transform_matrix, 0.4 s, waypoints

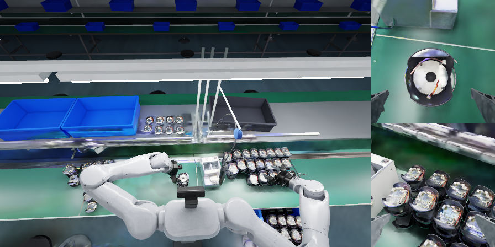R 256 -502 295, 72 38 -57, 49 -87 4, 82. L 281 56 202, 5 -42 -91, -99 -14 1, 82. Camera -112 36 1226, 63 -3 -77, -4 -100 1
right matrix: 0.483 0.493 0.723 0.256 0.311 -0.869 0.384 -0.502 0.818 0.039 -0.574 0.295; gripper: 0.082
left matrix: 0.129 -0.990 0.052 0.281 -0.897 -0.139 -0.419 0.056 0.422 0.008 -0.907 0.202; gripper: 0.082

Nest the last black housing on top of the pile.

done
